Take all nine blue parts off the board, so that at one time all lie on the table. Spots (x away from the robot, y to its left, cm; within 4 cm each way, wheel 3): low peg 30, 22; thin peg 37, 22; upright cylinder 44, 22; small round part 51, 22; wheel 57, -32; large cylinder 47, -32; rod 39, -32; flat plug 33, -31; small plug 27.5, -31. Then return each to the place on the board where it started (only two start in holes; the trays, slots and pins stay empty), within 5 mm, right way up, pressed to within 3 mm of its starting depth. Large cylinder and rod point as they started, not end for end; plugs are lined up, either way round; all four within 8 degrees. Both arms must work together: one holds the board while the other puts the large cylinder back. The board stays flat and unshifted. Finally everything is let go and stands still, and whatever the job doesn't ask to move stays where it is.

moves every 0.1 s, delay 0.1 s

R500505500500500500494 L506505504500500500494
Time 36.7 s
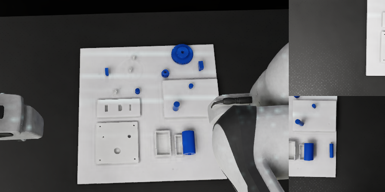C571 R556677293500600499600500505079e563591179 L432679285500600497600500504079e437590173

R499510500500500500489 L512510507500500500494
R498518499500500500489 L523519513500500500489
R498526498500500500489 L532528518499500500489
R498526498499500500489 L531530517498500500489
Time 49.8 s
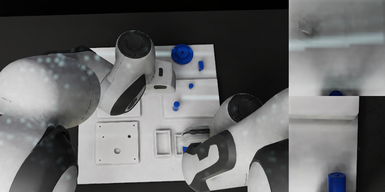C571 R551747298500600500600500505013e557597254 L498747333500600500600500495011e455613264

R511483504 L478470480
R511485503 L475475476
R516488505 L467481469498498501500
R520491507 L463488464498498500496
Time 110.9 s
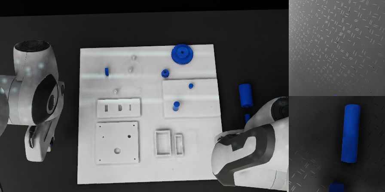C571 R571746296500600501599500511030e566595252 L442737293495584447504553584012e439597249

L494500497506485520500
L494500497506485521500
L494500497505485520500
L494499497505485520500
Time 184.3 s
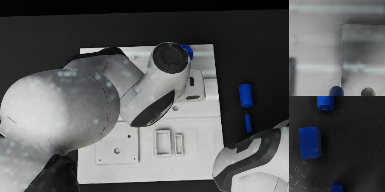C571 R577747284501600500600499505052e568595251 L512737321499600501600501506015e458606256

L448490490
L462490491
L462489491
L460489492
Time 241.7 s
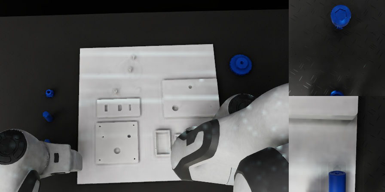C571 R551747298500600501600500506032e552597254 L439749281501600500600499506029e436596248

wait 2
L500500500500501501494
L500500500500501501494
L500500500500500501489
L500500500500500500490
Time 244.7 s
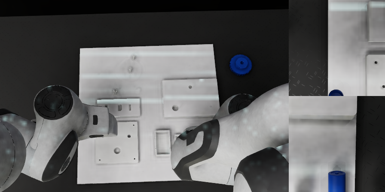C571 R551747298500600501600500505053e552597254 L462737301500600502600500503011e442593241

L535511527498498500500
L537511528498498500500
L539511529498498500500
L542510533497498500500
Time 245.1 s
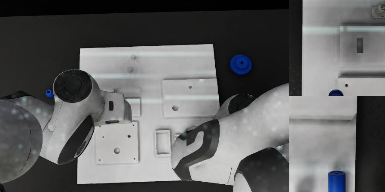C571 R551747298500600501600500505053e552597254 L470736309500600502600500504011e445595244

L534511527497498500500
L536512528498498499500
L538512529
L542511532498498499500
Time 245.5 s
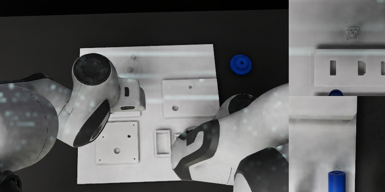C571 R551747298500600501600500505053e552597254 L479735316499600502600501504011e447597248

L536512526497498500500
L538513528497498500500
L540514529497498500500
L536514527
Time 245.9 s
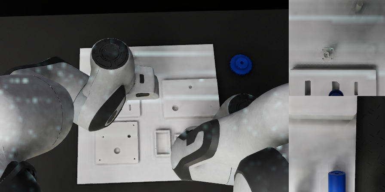C571 R551747298500600501600500505053e552597254 L487734324499600502600501503011e450600251

R500495500 L533520525
R500490500 L529527522
R502485506e494491483 L521531515
R505481511e494489480 L515533511
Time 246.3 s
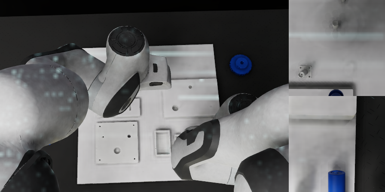C571 R551747298500600500600500505052e552596253 L494735330499600501600501503011e453604255

R508482521 L510531507
R511484528 L508528506
R516488536 L507524507
R520492541 L507522507
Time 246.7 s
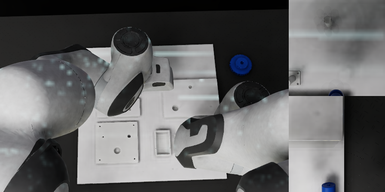C571 R554742304500600500600500503052e552594249 L495741330499600499600501504011e455608259

R522495544500497499500 L507520507
R523497546499497499500 L508519507
R519503534499497498500 L508518507
R521506535499497498500 L508517507
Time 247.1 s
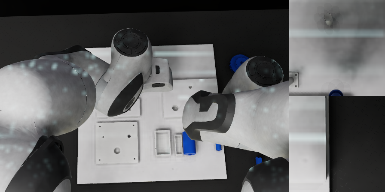C571 R558737316498600501600502502052e553594250 L495742330499600499600501504011e455609260

R523509536498496497500 L508517507
R519511529498496497500 L508516507
R522511534498496497500 L508516507
R523510537499497497500 L508516507
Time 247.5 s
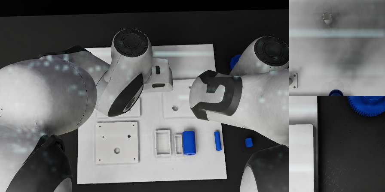C571 R562735325498600501600502502052e554596252 L495743330499600499600501504011e455609260

R520511531499497497500 L508516507
R520510532499497497500 L507516506
R519511530498496498500 L504513504
R518510527498496498500 L502508503
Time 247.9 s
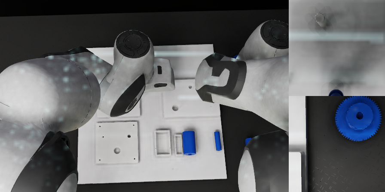C571 R565734333498600502600502501052e555598256 L497746331500600499600500505011e456611262

R517510526498496498500 L500502502
R516511523499496497500 L498498501
R514512520499496497500 L498498499
R512512516499496497500 L498498499
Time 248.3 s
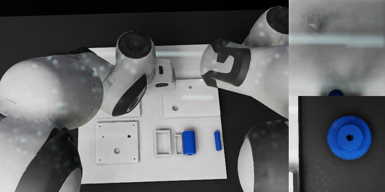C571 R568733340498600501600502502052e555600259 L497748332500600499600500506011e457613264

R510512512498497498500 L498498499
R510512511498497498500 L498498499
R511511512499497498500 L498498499
R511511513499496497500 L498498498
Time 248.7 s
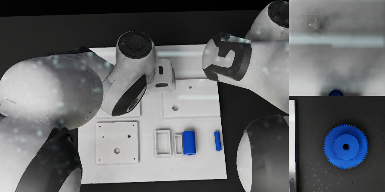C571 R569733342498600501600502501052e555601261 L497748332500600500600500505011e457613264

R511511513499496497500 L499498498
R509512510499496497500 L499498498
R508513508499496498500 L499498498
R508513505499497498500 L499498498
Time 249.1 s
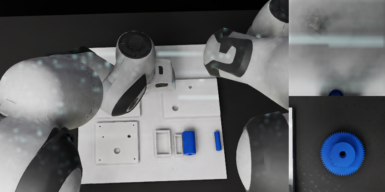C571 R570733345498600501600502502052e556602262 L497748332500600500600500505011e457613264

R507513504498497498500 L499498498
R507512504498497498500 L499498498
R506512504499497498500 L499498498
R506511504499497498500 L499498498
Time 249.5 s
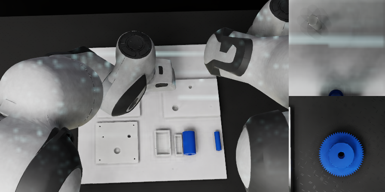C571 R571733345498600501600502502052e556603262 L497748332500600500600500505011e457613264

R505508503 L499498498
R503505503 L499498498
R501501502 L499498499
R500498501
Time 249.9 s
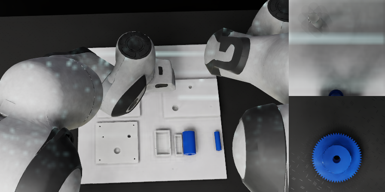C571 R572737346500600499600500505052e555605265 L497748332499600499600501505011e457613263

R499496500
R499497499
R499497498
R499497498
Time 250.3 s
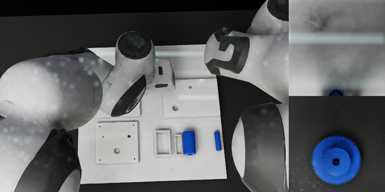C571 R572737347500600500600500505052e555605265 L497747332499600500600501505011e457613263

R499497498
R499497498
R499497498
R499497498
R499497497
R499498497
R499498497
R499499497
R499499498
hold
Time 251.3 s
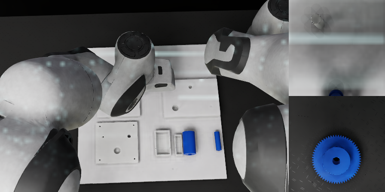C571 R572736346500600500600500505052e555604265 L497747332499600500600501505011e457613263

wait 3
R499505506 L501500500
R499509512 L501498500
R499515518 L501497500
R499520523 L501497501
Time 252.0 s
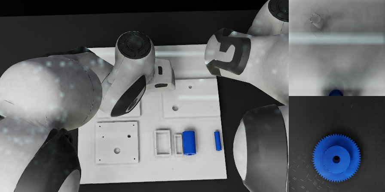C571 R572736346500600500600500505052e555604265 L497747332500600500600500505011e457613263

R500524525 L501496501
R500528523 L501497501
R501529520 L501497501
R501526517 L501498501
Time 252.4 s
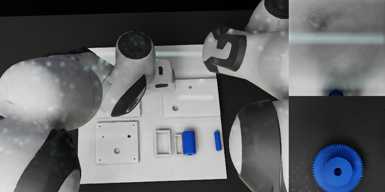C571 R572738349501600500600499506052e555607267 L497747332500600500600500505011e457613263

R501523515 L501498502
R501520513 L500499502
R501518512 L500499502
R501517511 L500500502
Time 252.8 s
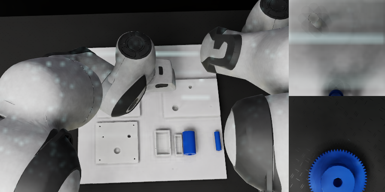C571 R572742351502600500600498506052e554609270 L497747332500600500600500505011e457613263

R501515511
R501514511 L501500501
R500514511 L501501501
R500514511
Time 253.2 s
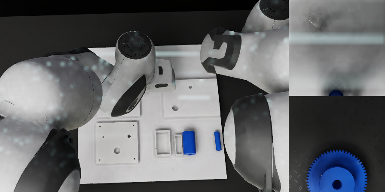C571 R572742351502600500600498506052e554610270 L497747332500600500600500505011e457613263

R500515511
R501515510
R501513507
R500509505
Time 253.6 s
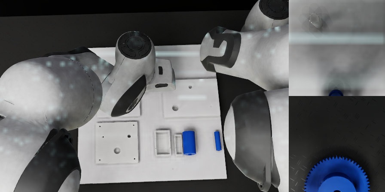C571 R572745352501600500600499506052e555612272 L497747332500600500600500505011e457613263

R499506504
R499503504
R499502503
R499502503
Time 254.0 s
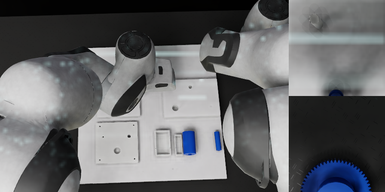C571 R572746353501600499600499505052e555613273 L497747332500600500600500505011e457613263

R499502503
R499502503
R500502502
hold
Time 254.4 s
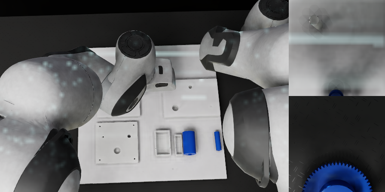C571 R572747353500600500600500504052e555614273 L497747332500600500600501505011e457613263

hold
hold
hold
hold
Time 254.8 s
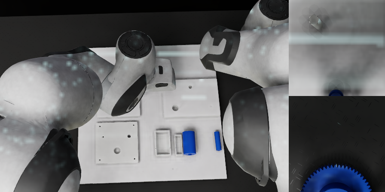C571 R572747353500600500600500505052e555614274 L497747332500600500600501505011e457613263

R499499500500500500494 L501501501500500500519
R500499499500500500494 L501501501500500500519
R500499499500500500489 L500500501500500500515
R500499499500500500489 L500500500
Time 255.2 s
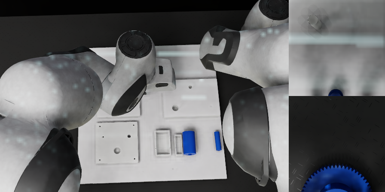C571 R572747354500600500600500505042e555614274 L497747332500600500600500505031e457613263

R500499499500500500489
R500499499500500500489
R500499499500500500494
R500499499500500500494
